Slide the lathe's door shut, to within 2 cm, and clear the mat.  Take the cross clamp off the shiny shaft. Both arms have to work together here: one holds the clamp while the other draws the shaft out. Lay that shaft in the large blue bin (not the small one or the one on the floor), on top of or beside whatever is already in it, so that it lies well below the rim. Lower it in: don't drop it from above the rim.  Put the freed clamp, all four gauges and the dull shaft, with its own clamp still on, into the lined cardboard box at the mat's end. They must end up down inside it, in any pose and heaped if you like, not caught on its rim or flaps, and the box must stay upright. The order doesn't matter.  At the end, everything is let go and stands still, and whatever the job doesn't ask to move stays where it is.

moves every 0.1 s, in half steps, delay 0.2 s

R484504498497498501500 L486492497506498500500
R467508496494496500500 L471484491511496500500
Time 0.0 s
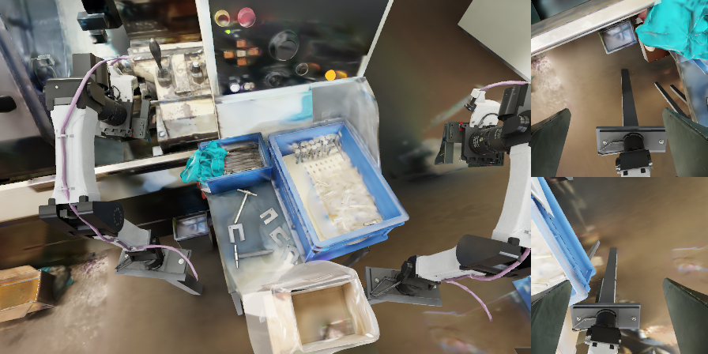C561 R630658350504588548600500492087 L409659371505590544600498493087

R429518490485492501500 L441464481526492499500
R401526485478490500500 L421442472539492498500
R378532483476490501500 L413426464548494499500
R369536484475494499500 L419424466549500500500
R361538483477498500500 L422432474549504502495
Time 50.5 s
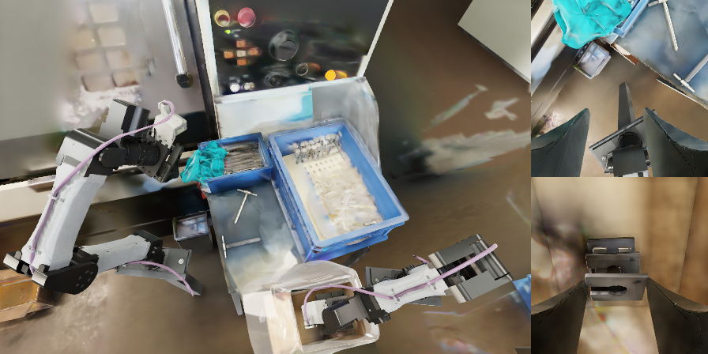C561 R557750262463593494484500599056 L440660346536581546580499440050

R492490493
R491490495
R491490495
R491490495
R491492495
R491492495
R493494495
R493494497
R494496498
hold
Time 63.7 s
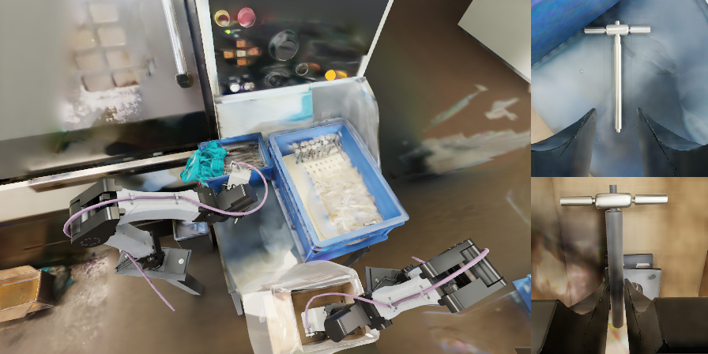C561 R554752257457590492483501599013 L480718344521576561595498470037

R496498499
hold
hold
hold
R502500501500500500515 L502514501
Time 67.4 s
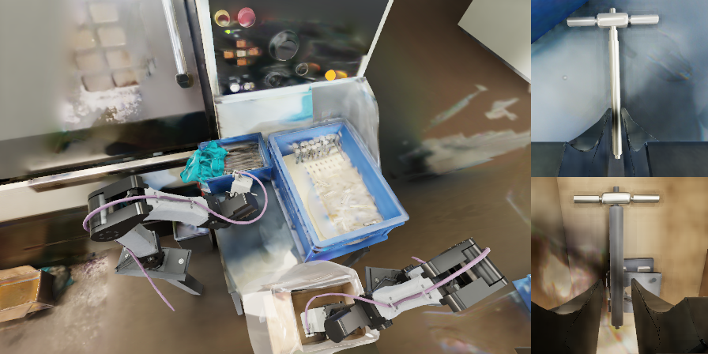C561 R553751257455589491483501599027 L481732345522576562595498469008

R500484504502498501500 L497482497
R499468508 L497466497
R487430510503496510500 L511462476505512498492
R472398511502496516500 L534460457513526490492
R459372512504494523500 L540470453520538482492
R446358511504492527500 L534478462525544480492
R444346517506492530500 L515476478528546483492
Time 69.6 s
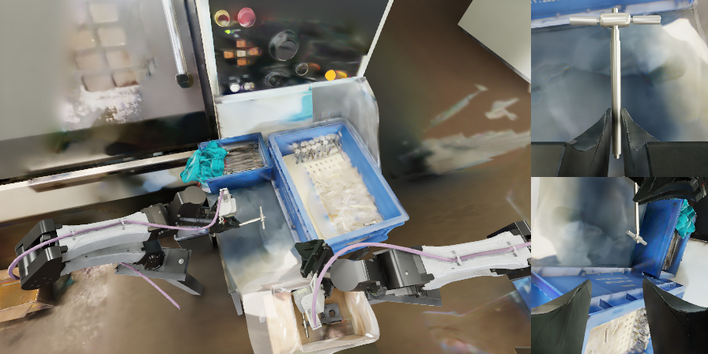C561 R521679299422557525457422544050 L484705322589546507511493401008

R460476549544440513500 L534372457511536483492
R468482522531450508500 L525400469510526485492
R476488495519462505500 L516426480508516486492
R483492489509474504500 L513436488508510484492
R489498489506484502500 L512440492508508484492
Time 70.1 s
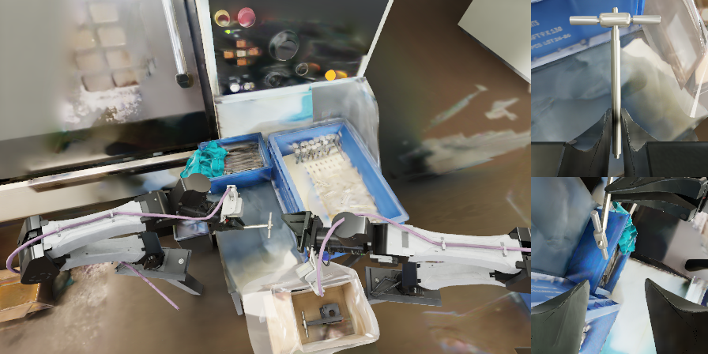C561 R514675312412544515457410511053 L488691315588546490492494401008

R491496495503490503500 L511442494508506484492
R494498498501494503500 L511440494506506483492
R494498498501494503500 L511442494506506485492
L508448495505506487492
L504466495504504491492
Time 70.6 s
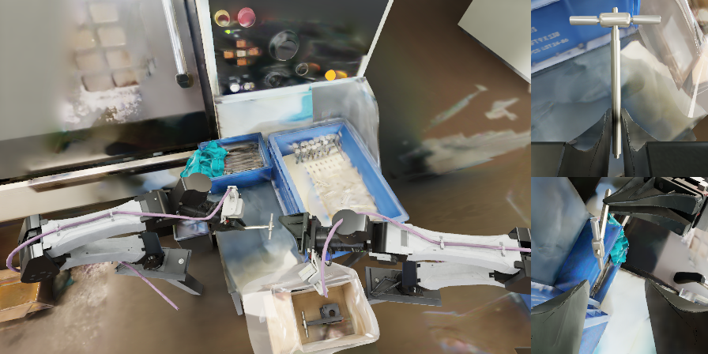C561 R513675311411544510457410507053 L490687314590543489490496401008

L501484496
L499496497
hold
hold
R489504502
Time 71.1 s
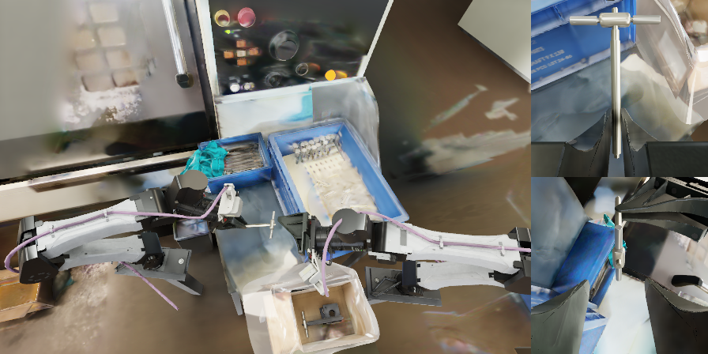C561 R513674311410543509457410506053 L490684314591540488488497401008

R477510504
R466516504
R460512504
R463502503
R464490505
R468476505502502507500
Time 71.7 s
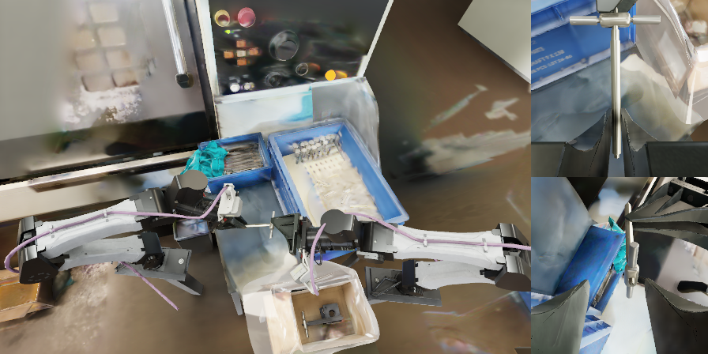C561 R507682312412546509454411507053 L490684314591540488488497401008

R471472504502502507500
R478468502502502507500
R483466500501502509500
R485464499501502509500
R487464499502502507500
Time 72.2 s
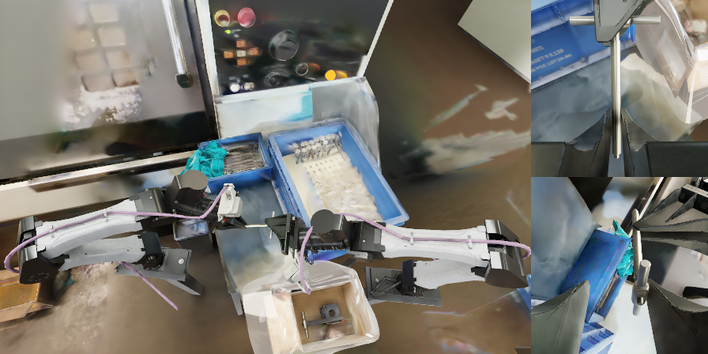C561 R504683313412546509454411507053 L490684313591540488488497401008

R487466499502502507500
R487466499502502507500
R490474498502502507500
R496486499
R498494499
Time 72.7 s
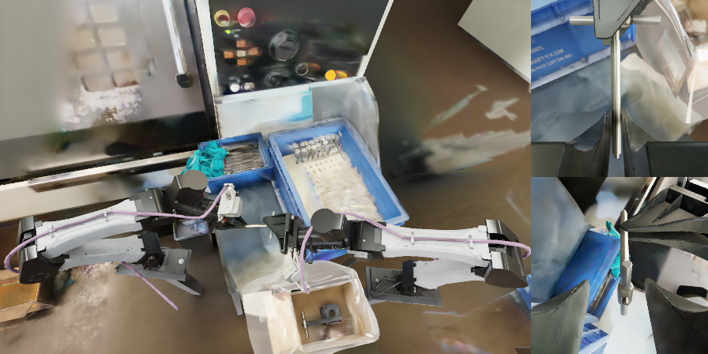C561 R503680312411544509457410506053 L490684313591540488488497401008

R499494502
R497494501
R498494499
hold
hold
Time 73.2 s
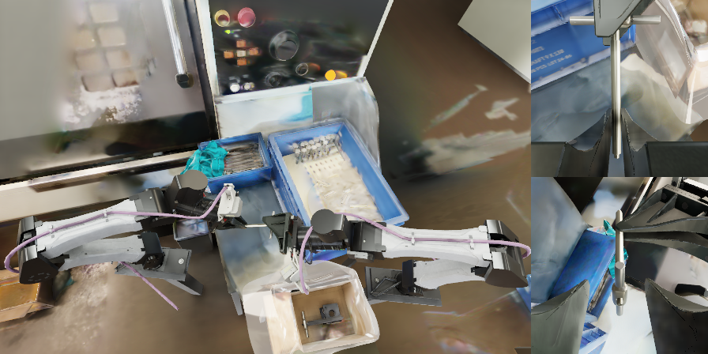C561 R503679312410543510457410506053 L490684314591540488488497401008

hold
R500500500500500500460
R500500500500500500460
R500500500500500500464
R502502501499500497486
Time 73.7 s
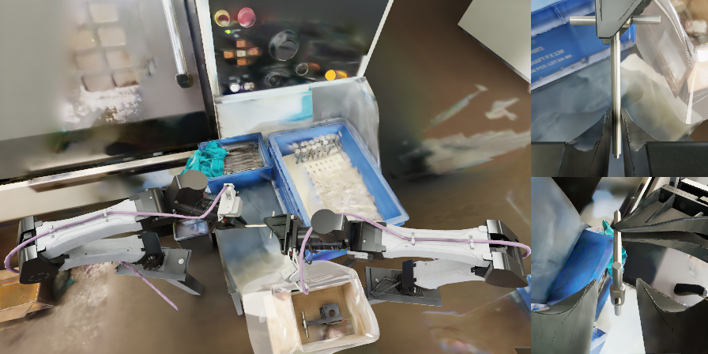C561 R502679312410543510458410506014 L490684314591540488488497401008

R502502501501500498488
R500502500501500498488
R502502501501500498488
L490506503
L481510504
L471516502
R503510499 L463528503
R505516498 L457534516500496506492
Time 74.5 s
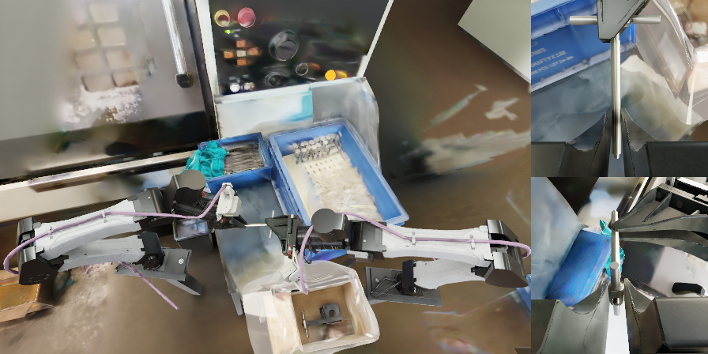C561 R502677313409541510459409506013 L489682314591539489488498401008

R505516498 L454536525499492508492
R505516498 L490512565498474516492
R503514497 L528490594498462523492
R513514484492504493490 L573468616498458521492
R522512472485510488490 L593468626497456518492
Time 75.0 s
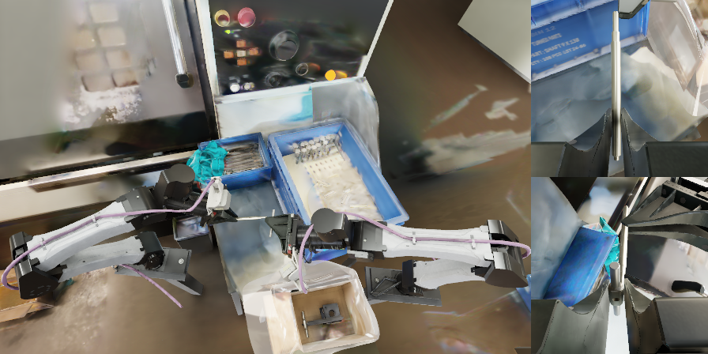C561 R502678313410543511458410506013 L486680322591541497497499400008

R537504454472524485490 L609480617497464514492
R548482448462538487490 L621482609497472507492
R551464440453554495490 L630490595497482503492
R547456439448564501490 L637496585497490501492
R551476434446572501490 L633506577497492501492
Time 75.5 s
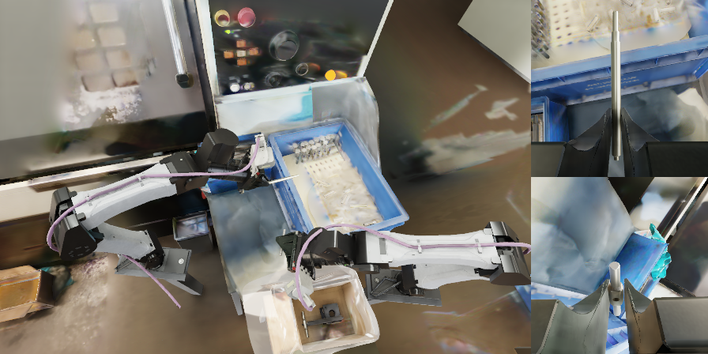C561 R513689300425566509438426526013 L511671346588546514517499401008

R555494431445576498490 L628514573497494501492
R555508425443578497490 L613536569495492509492
R553518420443580497490 L602556569494488515492
R552532411440578494490 L578594564490484526492
R550540404439578491490 L562620562490480532492
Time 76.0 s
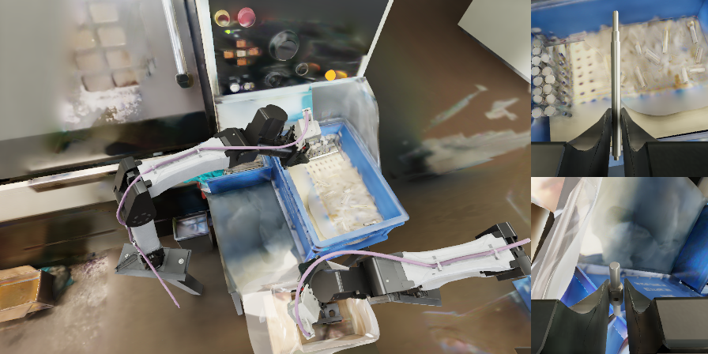C561 R528695282442580514447450568013 L539670362588545517519499402008

R551550402438576493490 L538638557487476538492
R554562399436572493490 L523642552489476539492
R564590418440560490490 L513638544490476537492
R570610435446550485490 L508632540491478535492
R564610467461532485490 L501618526492482527492
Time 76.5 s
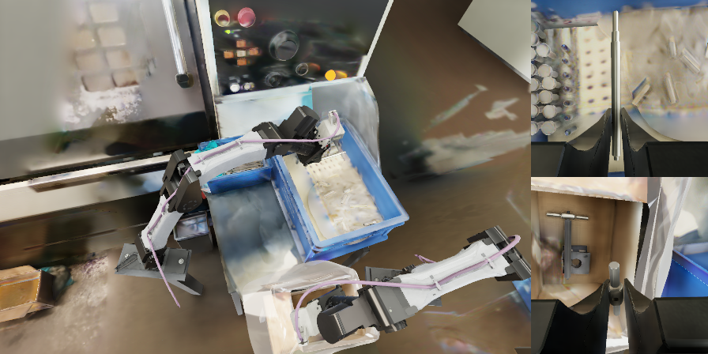C561 R542710264455589505477482596013 L548691373574564522530498405008

R554602487473516487490 L494606515495486519492
R545598507485504490490 L488586504495490513492
R541598520491496490490 L484578496496494511492
R533598530495494490490 L478578489494496515492
R531598531500490489490 L478560489494496515492
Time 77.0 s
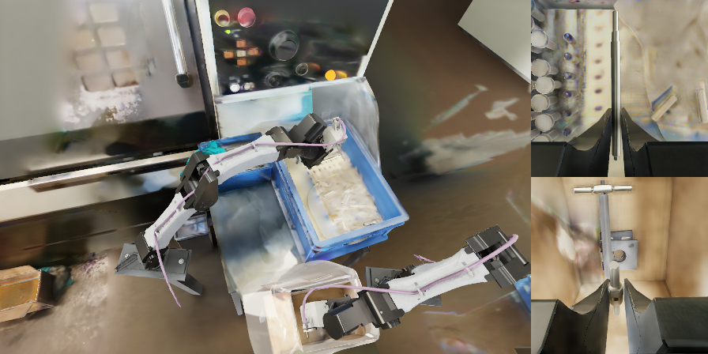C561 R554734261463593495487500599013 L551704377568568526536498407008

R518580526501490492490 L481542493496496511492
R509564521500492494490 L484540492496496511492
R501544515 L484540492496496511492
R498532512 L484540492496496511492
R499518508 L486534492496498509492
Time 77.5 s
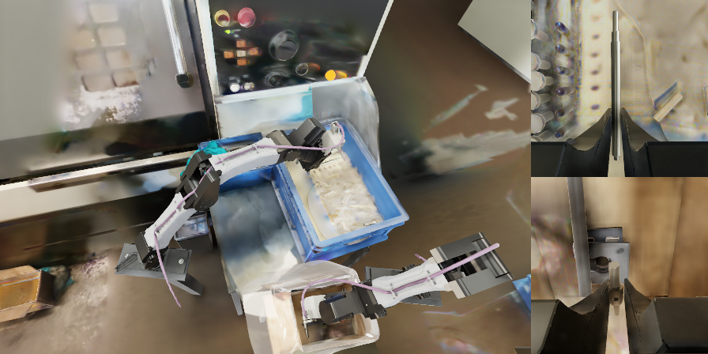C561 R558751266468595495484500599013 L550707377567570525537498407008

R498508506 L490524494497498507492
R497502503 L494514498
R495500502 L496508499
R495500502 L498508499
R495502502 L498506499
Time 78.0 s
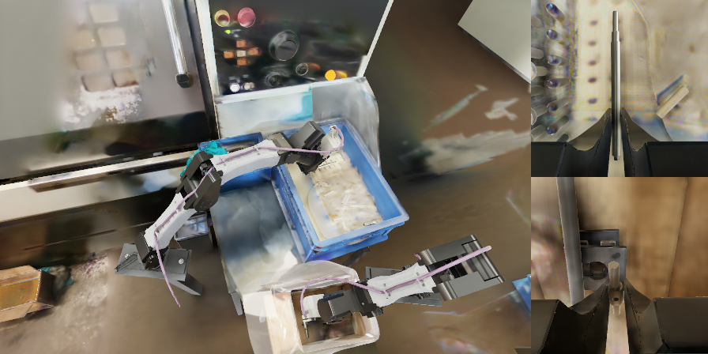C561 R558753267469595494483500599013 L548710376564573525538499408008

R495502502 L500506500
L500506500
L500504500
L502504501
L502504501
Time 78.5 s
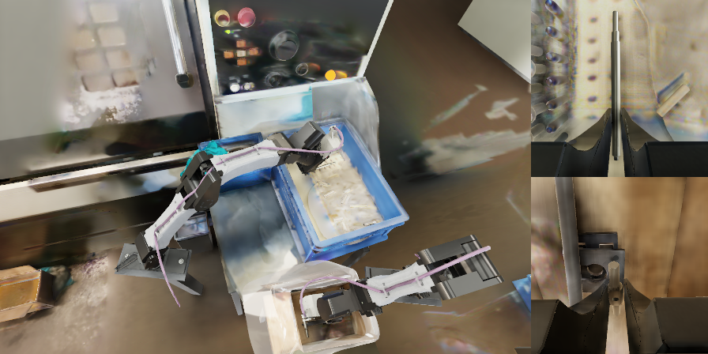C561 R558753267469595494483501599013 L548710376564573525538499408008

L502504501
hold
hold
hold
L502496501
L502496501
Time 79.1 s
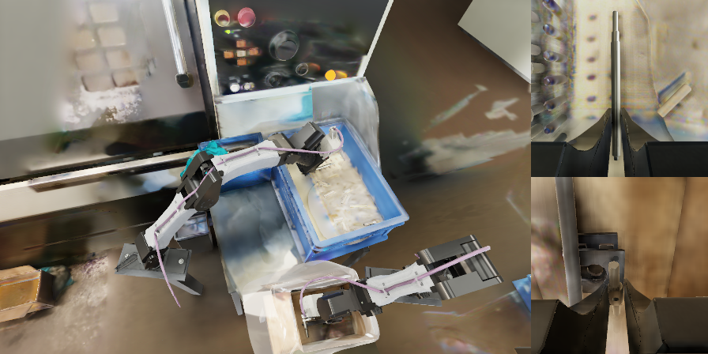C561 R558753267469595494483501599013 L548711376563573525538498408008

R500500500500500500515 L502496501501500498515
R500498500500500500515 L502496501501500498515
R500498500500500500513 L502496501501500498512
L502496501
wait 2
R494476489500500504500 L501478498
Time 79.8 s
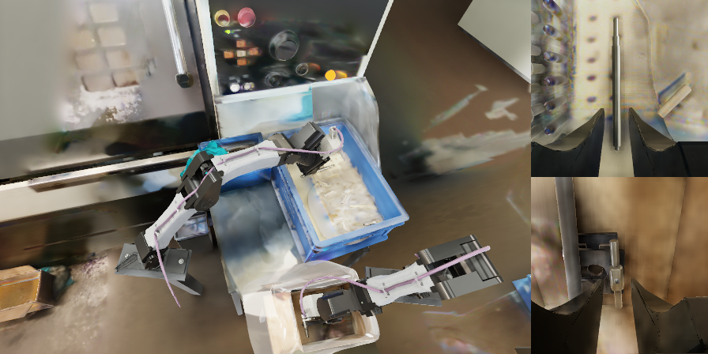C561 R558753267469595494483501599026 L548711376563573525538499408022

R489454479 L501458496
R476410467498502512500 L497418492501500496500
R457374456495502519500 L495384490504500491500
R450350463494504528500 L472370483506500485500
R457342477494504528500 L457346479511500478500
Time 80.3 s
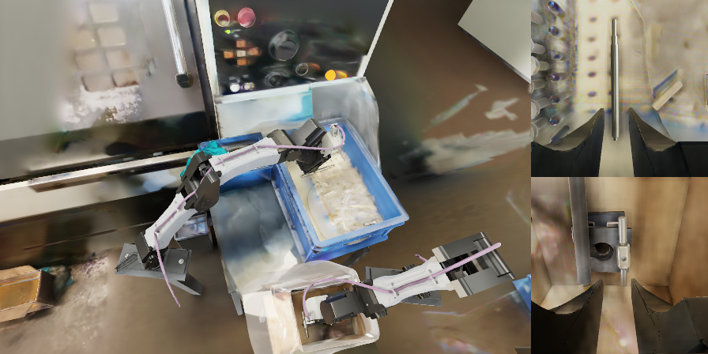C561 R561743265472596493481501598026 L547706375562575524538498408022

R475340499497506525500 L435338475513500473500
R482336512498504523500 L427350474511500472500
R484348520498504523500 L425388471509502478500
R485360522498502523500 L427420478505502482500
R487398516497500518500 L442454488500500489500
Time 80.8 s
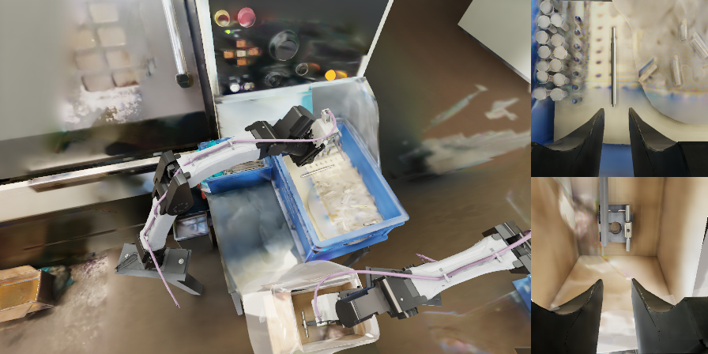C561 R559713265463592492483502599026 L537680369572563529538500407022

R487428510499498515500 L458468492498500493500
R490458505501498509500 L474478496
R491472501500498506500 L480482497
R490476498499498508500 L482480497
R490476498499500508500 L484480498
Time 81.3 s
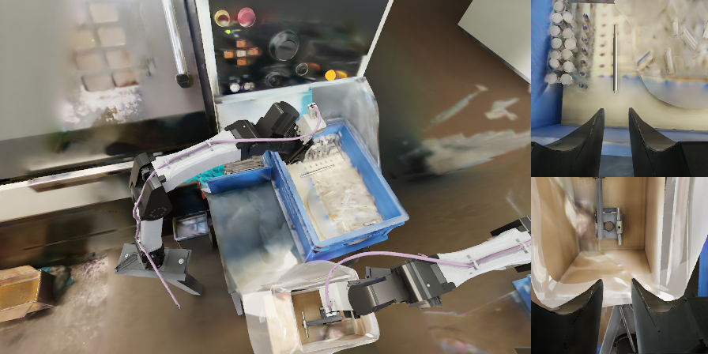C561 R559702268458590492483501599026 L532676368574560530538499408022

R490476498499500508500 L483480500
R490476498499500508500 L481480499
R492480499 L485480499
R496488499 L493484497
R498494499 L499496497
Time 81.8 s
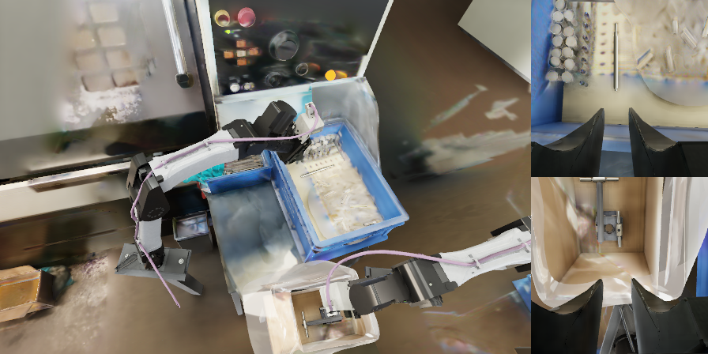C561 R558700267455589491483501599026 L530673368575559530538498408022

L500506500
L500506500
L499506502
L499504502
L499506502
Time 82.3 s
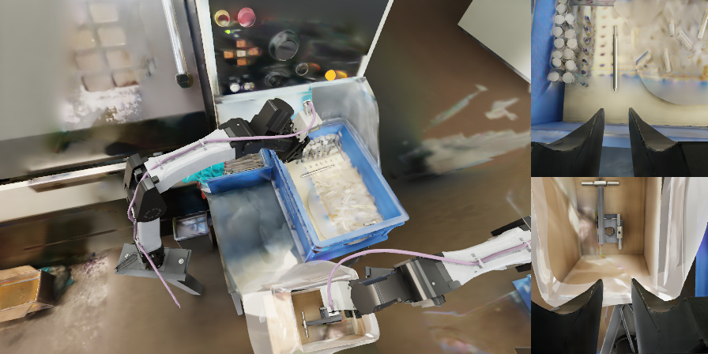C561 R558699267455589491483501599026 L530673367576558529538498407022

L500504500
L500504500
hold
hold
hold
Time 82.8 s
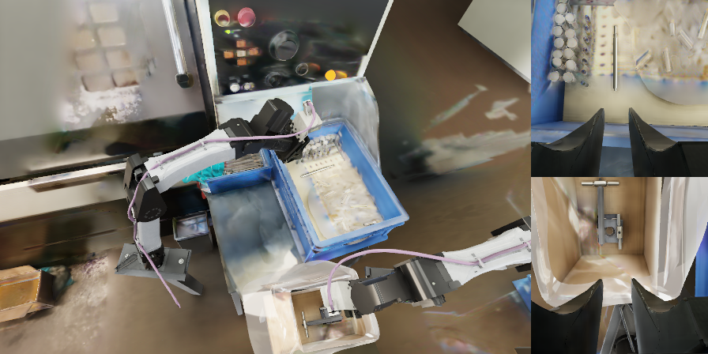C561 R558699267455589491483501599026 L530673367576559529538498407022

hold
hold
hold
hold
hold
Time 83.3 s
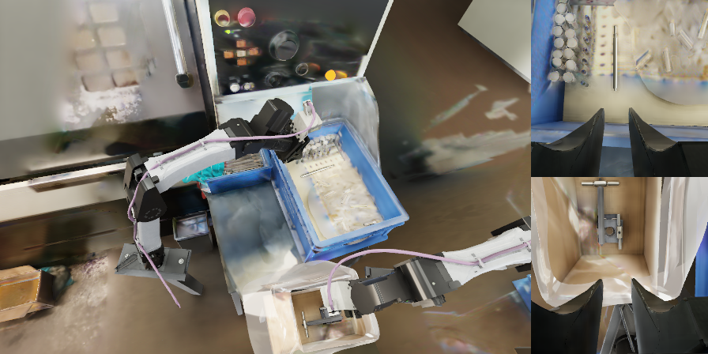C561 R558699267455589491483501599026 L530673367576559529538498407022

done
